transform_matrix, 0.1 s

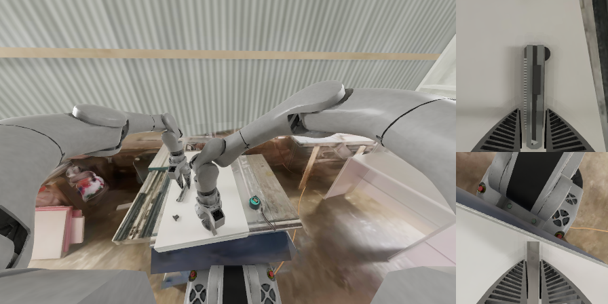R 192 96 80, 1 0 -100, -51 86 0, 18. L 427 277 76, 0 0 -100, 7 100 0, 34. Base. Camera -114 24 674, 84 0 -55, 0 -100 0
right matrix: -0.860 -0.511 0.006 0.192 -0.511 0.860 0.002 0.096 -0.006 -0.001 -1.000 0.080; gripper: 0.018
left matrix: -0.998 0.069 0.002 0.427 0.069 0.998 -0.002 0.277 -0.002 -0.002 -1.000 0.076; gripper: 0.034
base: 0.000 0.000 0.000

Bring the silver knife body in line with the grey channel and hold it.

right matrix: -0.860 -0.510 0.005 0.193 -0.510 0.860 0.002 0.096 -0.006 -0.001 -1.000 0.080; gripper: 0.012
left matrix: -0.997 0.071 0.002 0.427 0.071 0.997 0.000 0.277 -0.002 0.000 -1.000 0.076; gripper: 0.023
base: 0.000 0.000 0.001
